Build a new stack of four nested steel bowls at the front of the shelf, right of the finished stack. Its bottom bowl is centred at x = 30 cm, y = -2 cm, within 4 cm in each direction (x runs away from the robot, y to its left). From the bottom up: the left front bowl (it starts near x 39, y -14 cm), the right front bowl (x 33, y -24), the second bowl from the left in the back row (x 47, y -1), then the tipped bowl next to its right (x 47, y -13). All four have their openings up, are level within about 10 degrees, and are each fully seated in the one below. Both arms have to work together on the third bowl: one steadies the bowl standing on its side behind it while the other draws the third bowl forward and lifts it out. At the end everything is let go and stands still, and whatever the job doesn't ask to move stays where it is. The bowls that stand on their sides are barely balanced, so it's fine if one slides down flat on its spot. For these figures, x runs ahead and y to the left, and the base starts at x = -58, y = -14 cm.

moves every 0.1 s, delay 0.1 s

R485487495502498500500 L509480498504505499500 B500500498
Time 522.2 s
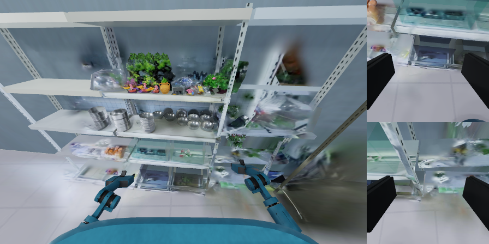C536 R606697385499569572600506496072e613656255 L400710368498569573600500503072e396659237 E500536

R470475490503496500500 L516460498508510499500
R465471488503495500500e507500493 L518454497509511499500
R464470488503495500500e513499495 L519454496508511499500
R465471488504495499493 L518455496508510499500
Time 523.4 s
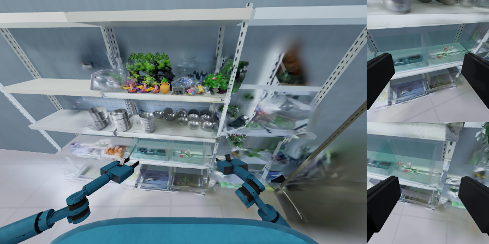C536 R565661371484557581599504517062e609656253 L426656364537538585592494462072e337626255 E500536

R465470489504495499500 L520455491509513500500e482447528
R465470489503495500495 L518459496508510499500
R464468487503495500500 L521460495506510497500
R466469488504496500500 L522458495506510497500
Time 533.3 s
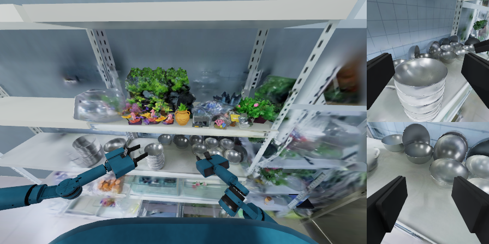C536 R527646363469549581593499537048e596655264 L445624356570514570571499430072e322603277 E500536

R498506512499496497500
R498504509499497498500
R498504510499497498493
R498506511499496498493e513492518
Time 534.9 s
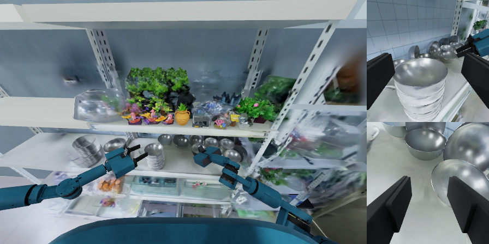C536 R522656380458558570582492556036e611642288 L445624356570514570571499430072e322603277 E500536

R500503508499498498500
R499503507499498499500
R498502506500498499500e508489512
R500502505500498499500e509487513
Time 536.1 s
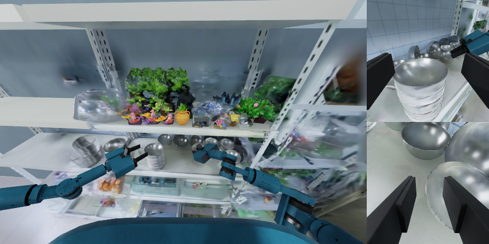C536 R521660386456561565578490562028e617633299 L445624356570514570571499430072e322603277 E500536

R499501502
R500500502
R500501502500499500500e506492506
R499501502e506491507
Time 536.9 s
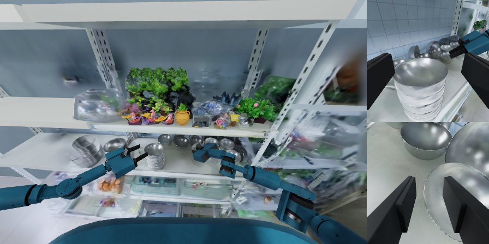C536 R520661388455562564576489564028e618630302 L445624356570514570571499430072e322603277 E500536

R499501502500499500500
Re504492506
Re503493505
hold
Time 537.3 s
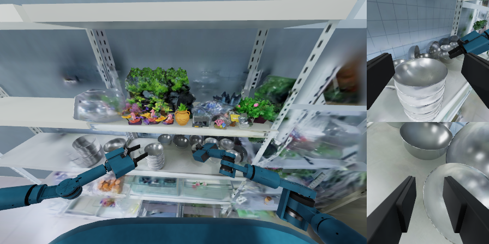C536 R520662388455562564576489565028e619628303 L445624356570514570571499430072e322603277 E500536

hold
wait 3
R498504501499499499500
R497508501
R497508502
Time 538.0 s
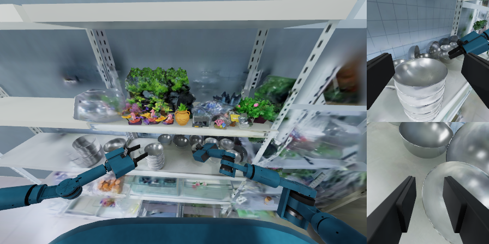C536 R520664389455563563575489565028e619628303 L445624356570514570571499430072e322603277 E500536

R497509502499500499500
R498509502
R498508503
R499505501
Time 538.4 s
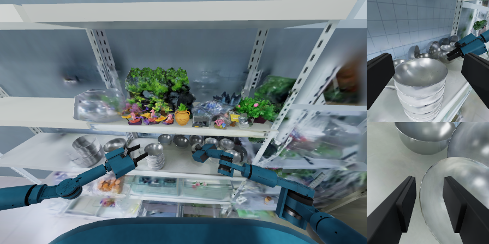C536 R520667390456564563575489565028e618628304 L445624356570514570571499430072e322603277 E500536

R499505501
R499506502e500497502
R499505502e500496503
R500503502500500500472
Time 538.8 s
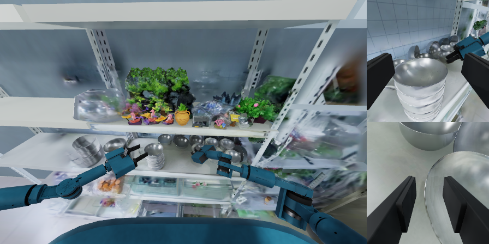C536 R518670390455564562575489566028e617628304 L445624356570514570571499430072e322603277 E500536

R500500501499500500472
R500499500500500500485
R500499500500500500493
R500500500500500500493
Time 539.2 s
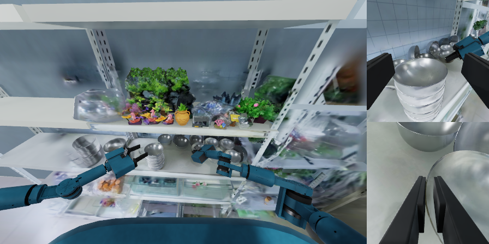C536 R518670391455564562575489565008e617627304 L445624356570514570571499430072e322603277 E500536

R500499501500500500493
R498494497
R495488494
R493487494
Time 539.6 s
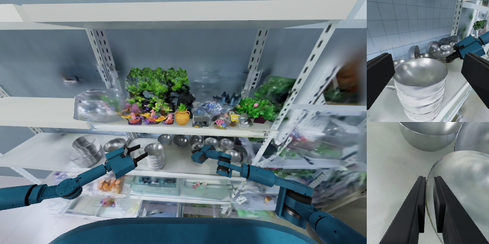C536 R518668389456565562575489565008e617627305 L445624356570514570571499430072e322603277 E500536

R493487494
R496492497
R498497500
R500499500
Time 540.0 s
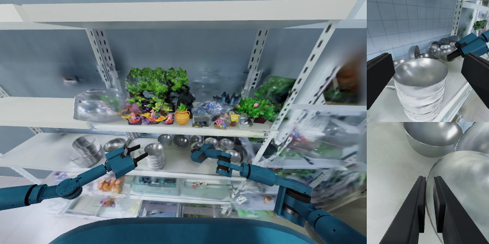C536 R516665388455565562575489566008e616626305 L445624356570514570571499430072e322603277 E500536

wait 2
R495500496
R491500492
R489500490
R490500491
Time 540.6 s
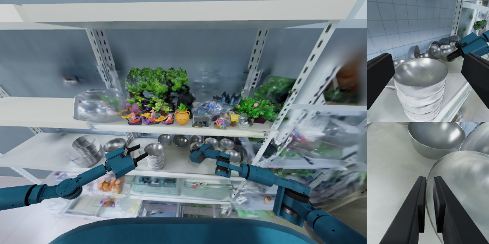C536 R514664387456565562575489565008e615627305 L445624356570514570571499430072e322603277 E500536

R490500491
R490500491
R489500490
R491500491
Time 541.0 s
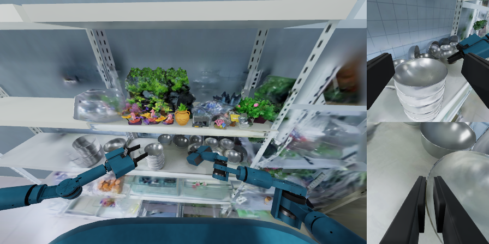C536 R509665382456565562575489565008e611629304 L445624356570514570571499430072e322603277 E500536

R491500492
R490500491
R489500490501500501493
R490500491
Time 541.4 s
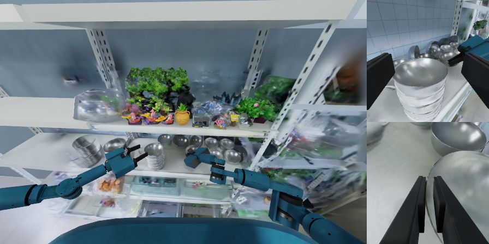C536 R505665379455564563575489565008e608630303 L445624356570514570571499430072e322603277 E500536

R491500491
R489500491
R489500491
R491500492
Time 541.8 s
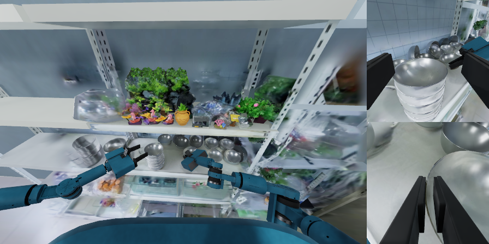C536 R502665376455564563575489565008e605632302 L445624356570514570571499430072e322603277 E500536

R491500492
R490500491
R489500490
R490500491
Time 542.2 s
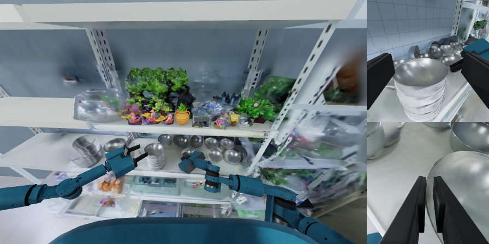C536 R498665372455564563575489565008e602633301 L445624356570514570571499430072e322603277 E500536

R490500491
R490500491
R490500491
R491500491e492506493
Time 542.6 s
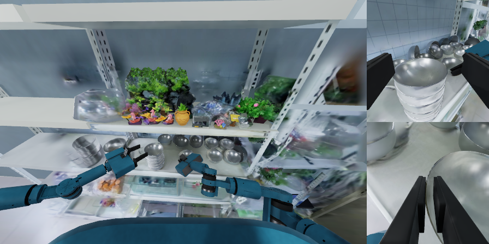C536 R494665368455564563575489565008e598634300 L445624356570514570571499430072e322603277 E500536

R491503492e492507492
R490505492
R494503494
R497505497
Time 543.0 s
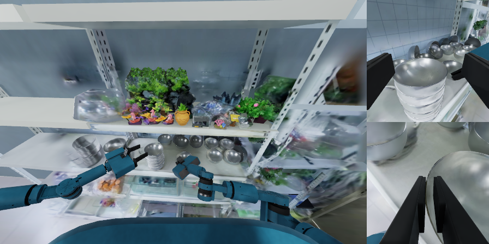C536 R489667365455564563575489565008e595636297 L445624356570514570571499430072e322603277 E500536

R498508497
R499507498
R499506499
R500503500500500501520
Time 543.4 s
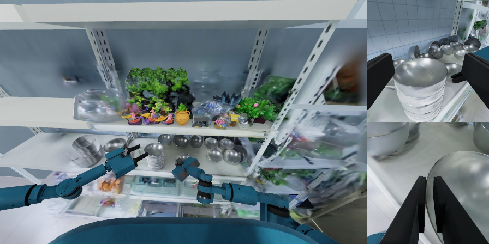C536 R489670364455564563575489565008e594637296 L445624356570514570571499430072e322603277 E500536

R500500500500500501520
R501500500500500500513
hold
hold
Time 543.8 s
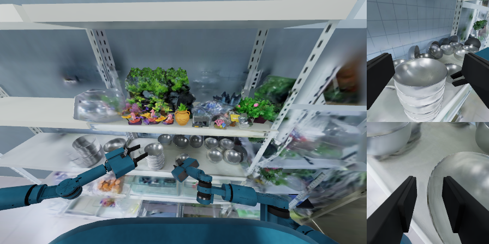C536 R488670364454563562575489565027e594638296 L445624356570514570571499430072e322603277 E500536

hold
R501489498
R502479497
R502475497
R503474496
R501484498
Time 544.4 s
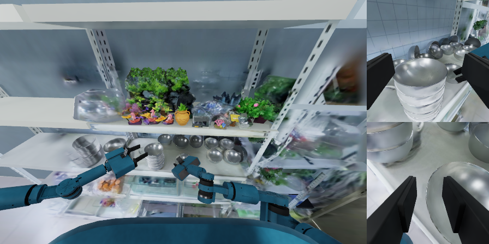C536 R490661362454563562575490565027e594636298 L445624356570514570571499430072e322603277 E500536

R500495500
hold
hold
R506500501 L503499505
R511501502 L507499509
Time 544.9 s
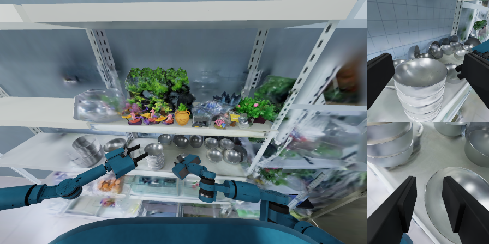C536 R490659362454563562575490566027e596635299 L445624357569514571571499430072e323604278 E500536

R514500504 L509498511501500499500e510518500
R514500503 L508498510e510521498
R514500503 L508500510500500498493
R514500504500499500500 L508499511500500499493
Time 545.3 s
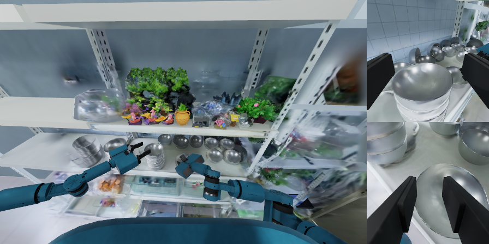C536 R495659363454563563575489565027e600635299 L448624361570513571571499430070e326609278 E500536

R514500503 L508498511
R514500503 L508498511501500499500e512517501
R513500503 L508499511e513522498
R514501503 L508499511
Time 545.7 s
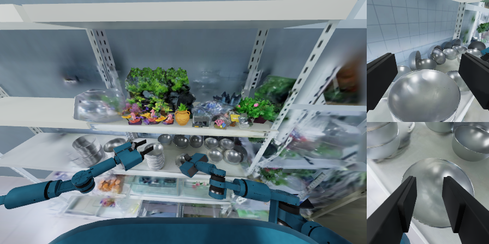C536 R501659364453563562574490566027e605635298 L452624366570512571571499430066e330613281 E500536

R514500504 L508499511
R513500503 L508498510501500499500e511512503
R513500503500499499500 L508498510501499499493e513515501
R514500504 L509500510500499499493
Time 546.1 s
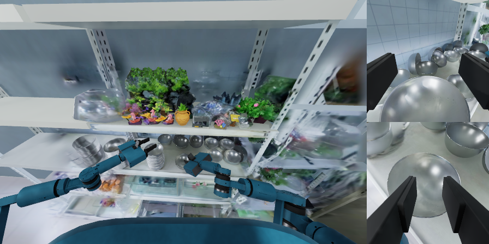C536 R506660366453563562574489566027e610635298 L455624371570511571571499430064e334618283 E500536

R515500504e512501495 L509499511
R514500503e511502494 L508499510
R513500502 L508498510501500499500e512510503
R514500503 L508498511e514513502
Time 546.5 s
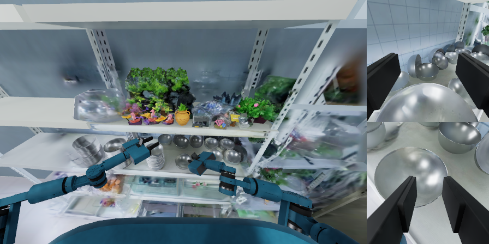C536 R513660367453563562574489567027e616635296 L459623376569509571572499430059e339621286 E500536

R514500503 L508500511
R513501503 L508499511
R514500503500499500500 L509498511501500499493
R514500503 L508499511501500499493e514510503
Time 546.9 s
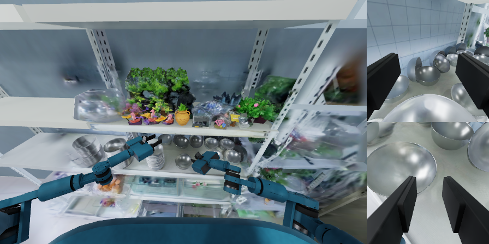C536 R517660368453563561573489567027e620634295 L462624380569509571572498431057e344624288 E500536

R515500504 L508499511
R514500503 L508499510
R513500503 L508498510501499500500
R514500503 L509499511e514509503
